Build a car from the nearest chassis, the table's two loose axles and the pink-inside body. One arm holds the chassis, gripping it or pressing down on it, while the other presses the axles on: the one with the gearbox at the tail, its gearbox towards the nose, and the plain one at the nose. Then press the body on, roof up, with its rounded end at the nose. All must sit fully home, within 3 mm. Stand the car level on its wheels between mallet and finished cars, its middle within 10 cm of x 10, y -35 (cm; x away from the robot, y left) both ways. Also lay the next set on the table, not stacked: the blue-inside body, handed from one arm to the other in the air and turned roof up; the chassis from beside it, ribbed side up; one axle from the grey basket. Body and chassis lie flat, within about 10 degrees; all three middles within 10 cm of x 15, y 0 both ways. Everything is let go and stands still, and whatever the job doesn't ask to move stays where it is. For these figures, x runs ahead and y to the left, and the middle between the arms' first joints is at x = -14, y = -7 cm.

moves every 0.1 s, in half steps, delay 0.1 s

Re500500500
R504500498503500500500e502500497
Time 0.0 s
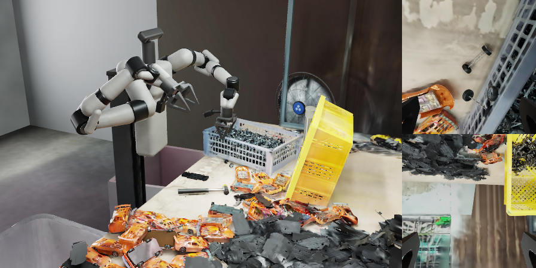C521 R495616623574562473534501594089e394628622 L532681724496600501536501593089e504603799

R509500494506500499500e506500495
R513502490508502499500e509502492
R516498485510504497500e513502490
R520498483510504497500e514502488
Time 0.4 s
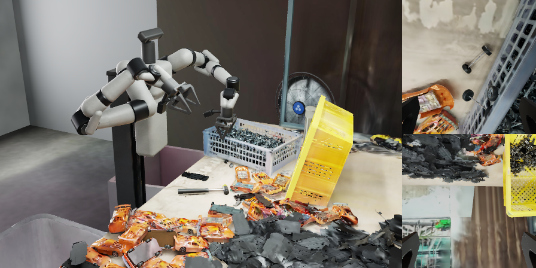C521 R497617622573563475535497594090e395628621 L532681724496600501536501593089e504603799

R524500478512506497500e518502486
R525502476514506498500e519502484
R528502476516508499500e522502484
R532502474517508498500e524502481
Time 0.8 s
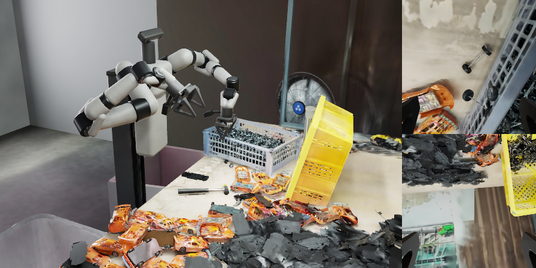C521 R501618619573565479538488592090e398629619 L532681724496600501536501593089e504603799

R535504477517508498500e526502482
R536506475518508499500e527502480
R540508477520508500500e531500479
R541510479520508503500e531498479
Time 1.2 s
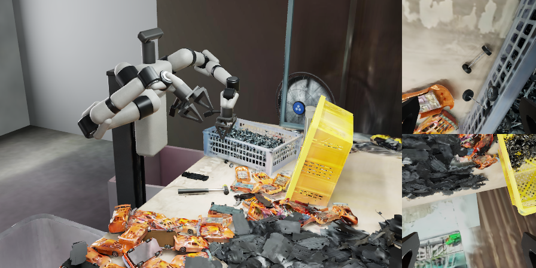C521 R509621614572568485542475587090e403629615 L532681724496600501536501593089e504603799

R542512481520508503500e533496480
R544514485519508504500e534496478
R544518491518508506500e536494479
R545520494520506507500e536492479
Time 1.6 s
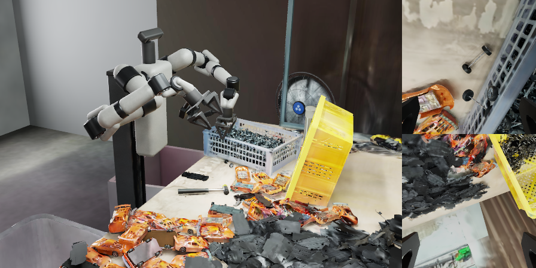C521 R517625612568573492548464580090e410629611 L532681724496600501536501593089e504603799

R542522497518506509500e537490481
R542524501517506510500e537490481
R541526509516506512500e538488483
R539528512515506514500e538486483
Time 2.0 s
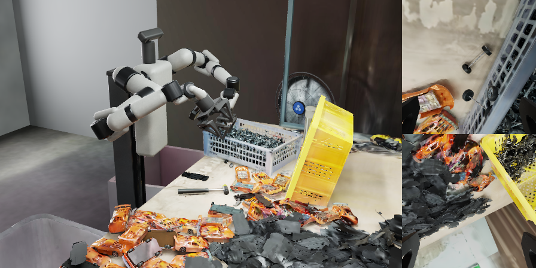C521 R526632613562579501554457573090e417628607 L532681724496600501536501593089e504603799

R535530517514504515500e536484485
R532532521512504517500e535482487
R528534526511504518500e534480488
R523534530508502519500e533478490
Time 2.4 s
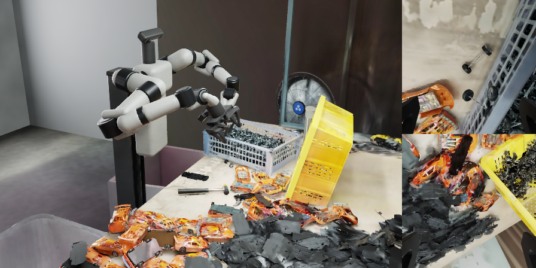C521 R532641618551585509561457566090e424625604 L532681724496600501536501593089e504603799

R517534530508502519500e530478490
R511534531506502519500e529478492
R505536534504502521500e528478493
R499536534502502521500e526476495
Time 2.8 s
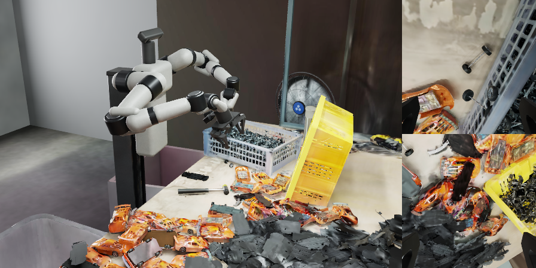C521 R534650626538591514567462563090e430621603 L532681724496600501536501593089e504603799

R494536531500502520500e524476495
R490536530499500522500e522476497
R486536529497500520500e521474498
R482532527496500519500e518474499
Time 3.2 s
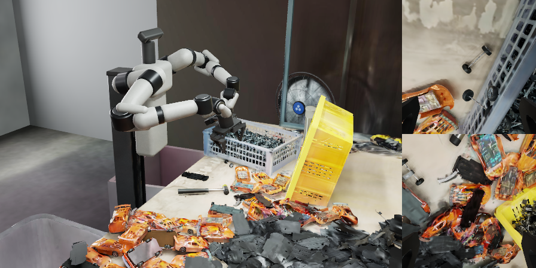C521 R532659634523596516573472563090e435617602 L532681724496600501536501593089e504603799

R478530523496500519500e516476499
R476530519494502518500e513478500
R475528516494502518500e512480501
R472526517495500516500e512480501
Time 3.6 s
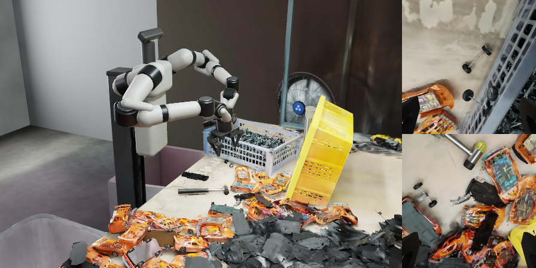C521 R527666640509599514576484563090e437613602 L532681724496600501536501593089e504603799

R476522512495500514500e509480502
R477520508493500512500e506482502
R478518503492500511500e506484502
R480514503494500508500e504488501
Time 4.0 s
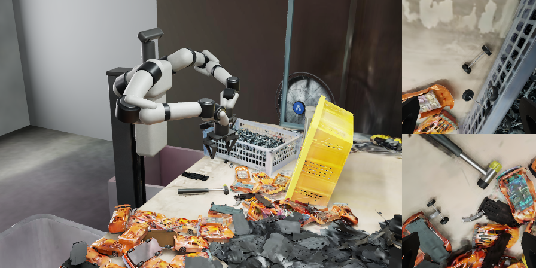C521 R521671644499599511576494565090e439610602 L532681724496600501536501593089e504603799

R484512501497502508500e502490501
R488508499495502506500e502492501
R492504497e502494501
R498502496e500496500
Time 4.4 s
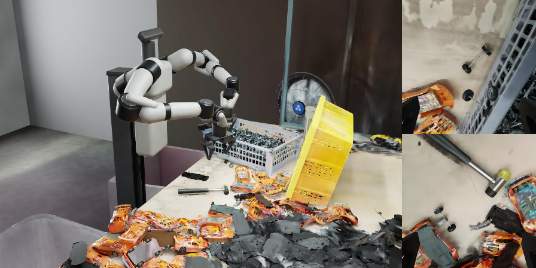C521 R519673645494599509577499564090e440608603 L532681724496600501536501593089e504603799

hold
hold
hold
hold
L488510489500488490483
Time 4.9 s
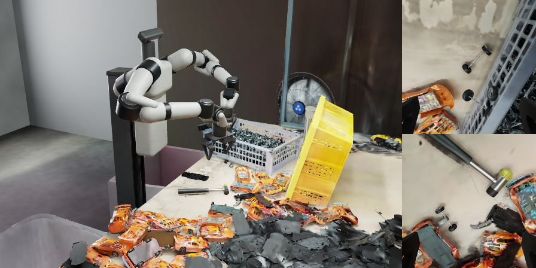C521 R518673645494599508577499564090e440608603 L532681724496600501536501593089e504603799

L478520479500478480483
L468546483503464470491
L476568492503450460500
L488576496502444454500
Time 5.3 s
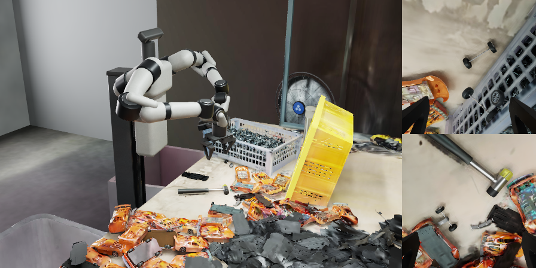C521 R518673645494600508577499564090e440608603 L528687721514599504514494599071e501605800

L513566492500444447500
L516570492497448450500
L494590505499450464500e497618458
L504572508499462474500e505578456
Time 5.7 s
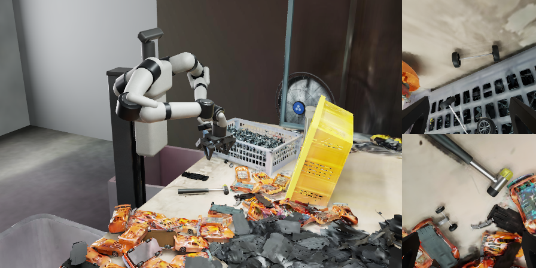C521 R518674645494600508577499564090e440608603 L531702722545588517473495596071e499620797

L521540498498478479500
L529506492496490485500
L508502496
hold
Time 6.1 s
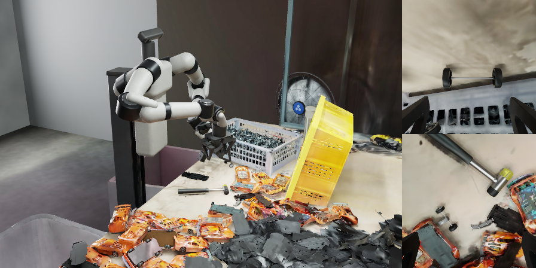C521 R518674645494600508577499564090e440608603 L534709723552582524459500591071e500631792

hold
L504516505
L507532510
L512536511
L511532508500496500500
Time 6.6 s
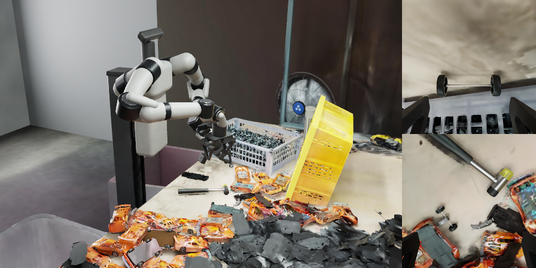C521 R518674645494600508577499564090e440608603 L535713725553582524459499591071e499632792

L510526503
L512524501
L506514499
L503506500e505496496
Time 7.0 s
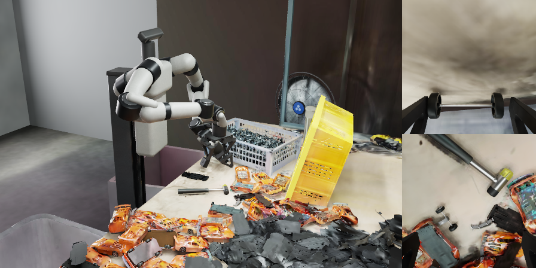C521 R518674645494600508577499564090e440608603 L537718726552581525458499591071e499634791

L500502497499500502476e507494498
L500500497499502502476
L504498495498502499487
L500500497500500500489
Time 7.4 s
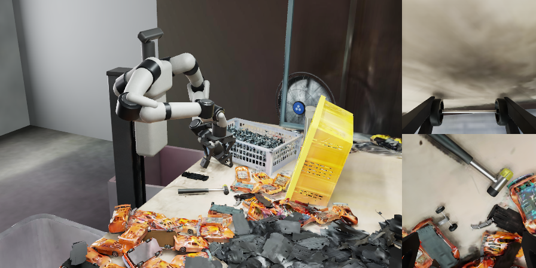C521 R518674645494600508577499564090e440608603 L537719726552582525458499591060e499634790

L498500499500500500489
L498500499500500500489
hold
hold
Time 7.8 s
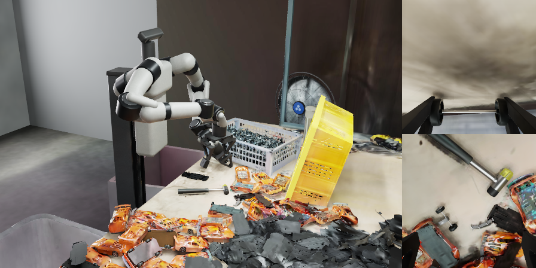C521 R518674645494600508577499564090e440608603 L536719726552582525458499591060e500634790

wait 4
R505510514503490502487 L497484498500502500490
R510522527505480506487 L492468494
R512532544507472508494 L485464474500518500490
R514534551507468508500e557524518 L483472462501534498490
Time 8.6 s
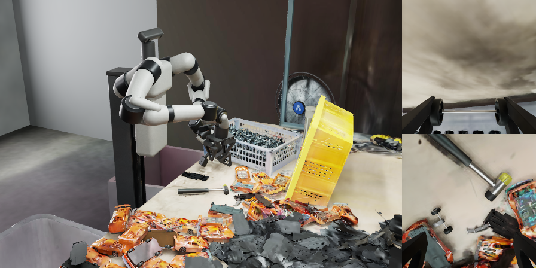C521 R520676647491599509571500570076e444611604 L535715723552582523460500592060e500632790

R513538552508468509500e562514521 L478480443500552500490
R522528547506468505500 L482480431500560500490
R532520547508468503500 L491486428500564497490
R520530553507468508500 L494494428500566497490
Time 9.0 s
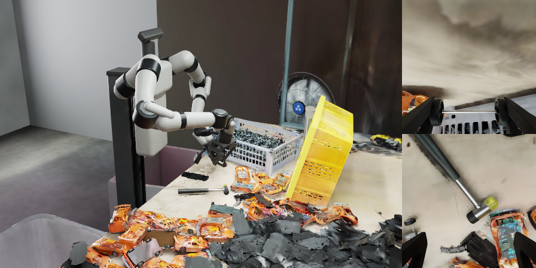C521 R522684656483598510554501584076e455617608 L530712711556583503495500600060e502628790

R513528545507474508500e557502528 L495508441500560497490
R507522538506480505500e548484523 L496518449500552497490
R514500515503490500500 L497526470501532498490
R515490504 L500528487500518500490
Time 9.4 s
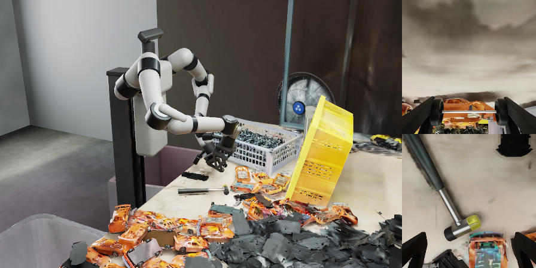C521 R523691663475596509540502592076e465619613 L529714701554582481533500594060e505626788

R504496505e512470501 L498522493500508500490
R500498503e512462501 L498518499
R503492502 L498508496
R508490503 L498504499
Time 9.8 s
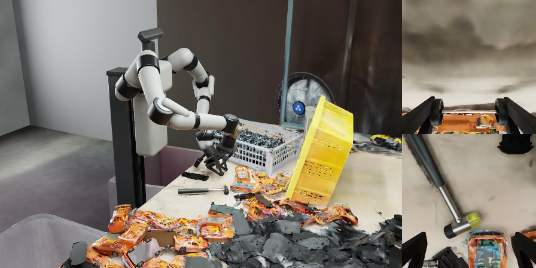C521 R524690663476597509539502592076e467615614 L529718699553582478538500592060e506627787

R498498506
R496502505
R496502502
hold
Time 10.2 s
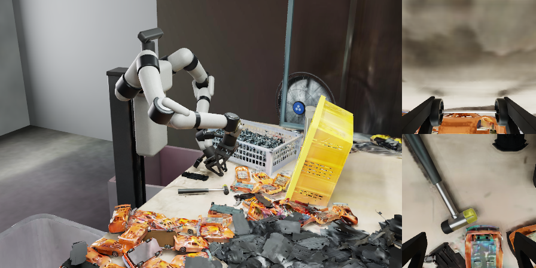C521 R525690664476597509539501592076e467615614 L529718699553582478538500592060e506628787

hold
hold
hold
hold
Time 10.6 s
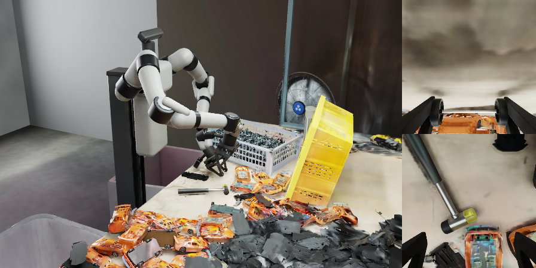C521 R525689664476597510539500592076e467614614 L529718699553582478538499592060e506628787

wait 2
L500504500
L500506500
L500504500
hold
L500500500500500500517
L500500500500500500517
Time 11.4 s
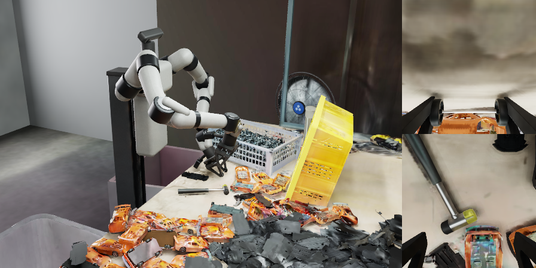C521 R525689664476597510539500592076e467614614 L529719699553582479538499592061e506628787

L500500500500500500513
hold
hold
hold
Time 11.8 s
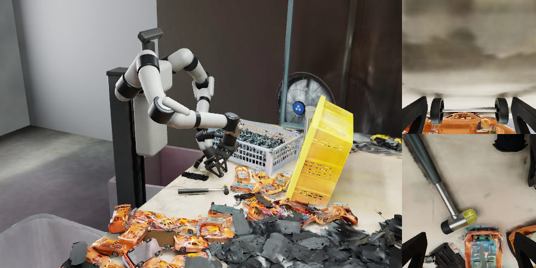C521 R525689664476597510539500592076e467614614 L529719699553582479538499592075e506628787

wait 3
L493482502
L485464506
L478456509
L486462519
L495478516
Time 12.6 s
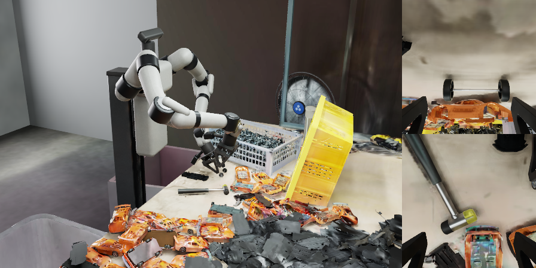C521 R525689664476597510539500592076e467614614 L526712699552582477539501592075e505625788

L498492509
L501500508
L501500508
L501500508
L500500507
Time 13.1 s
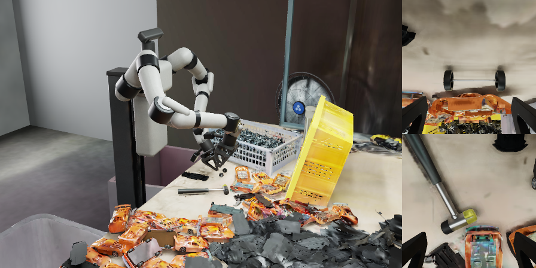C521 R525689664476597510539500592076e467614614 L525710699553582477539501592075e505623789

L500502507
L499502504
hold
hold
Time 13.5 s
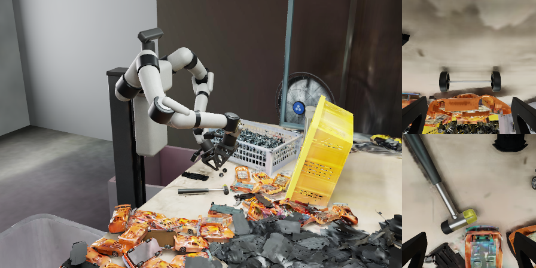C521 R525689664476597510539500592076e467614614 L526711700553582478539500592075e505623790

hold
R501490518 L483486502493502510460
R505478536 L469472501487506518460
R509490572501496498500 L430474503476508532460
R511508598500494497500e549500537 L402484506470510543460
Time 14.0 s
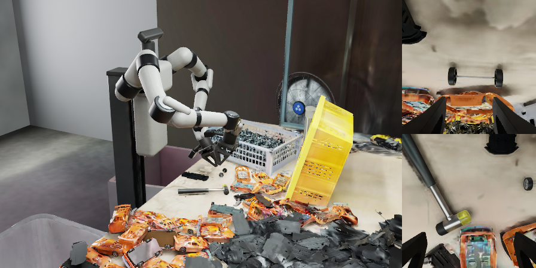C521 R526687670477597511540499592076e470614617 L519706700543584468541513590025e503618793

R507532610500494500500e558510549 L378504513467512550475
R515540606 L375514513465512549492
R522544594500498497500 L376528512468510549500
R508556592 L388538513472510547500e494518498
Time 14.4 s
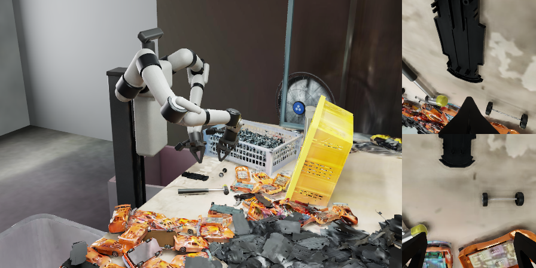C521 R528693688476597509538500593076e478617624 L499706701515583447540544580000e499613798

R499558564500496500500 L427540507480508533500e503526490
R501546538e520516533 L457538497486506522500
R502524517e512498517 L488514483487502510500
R506504502 L493504490494500505500
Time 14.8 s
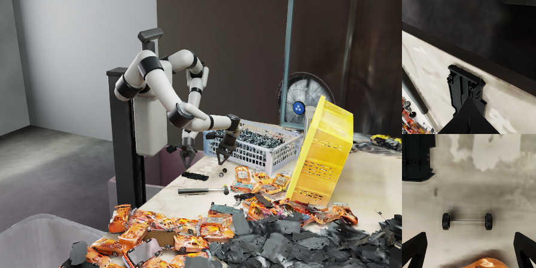C521 R527704700475596510535500593076e483624632 L486714704496578437533560573000e498616797

R508496499 L493498492
R506498499 L496498492
R504498501 L498498493
R506498499 L498498493
R504498501 L498498493
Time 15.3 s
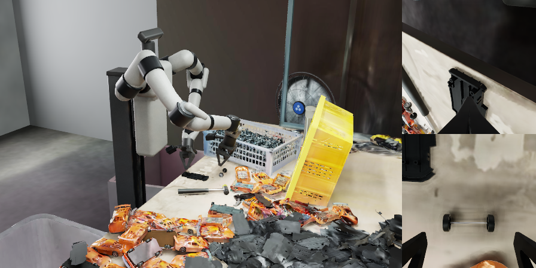C521 R528704699475597509536500593076e484624633 L485714703495577436532562572000e499617797

L501500496
hold
hold
hold
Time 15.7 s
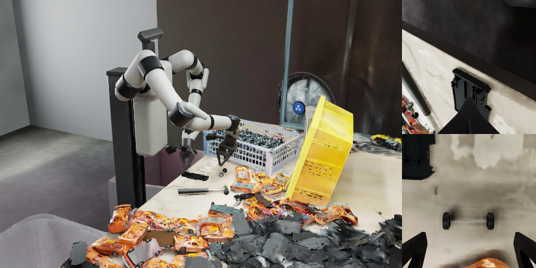C521 R528704699476597509536500593076e484624633 L485714702494576436532562571000e499618797

hold
R500524497
R501550496
R495558496502502501500
R492550501
R495540504
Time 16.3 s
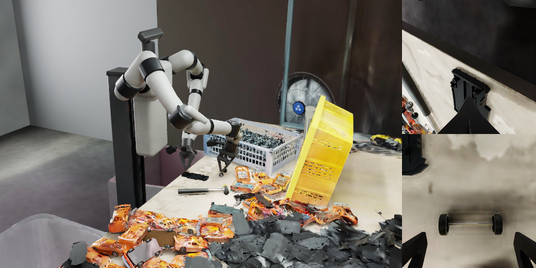C521 R529712698477597509537500593076e484627635 L485714702494576436532562571000e499618797

R495536504
R495522504
R495508504
R498500503502498501472
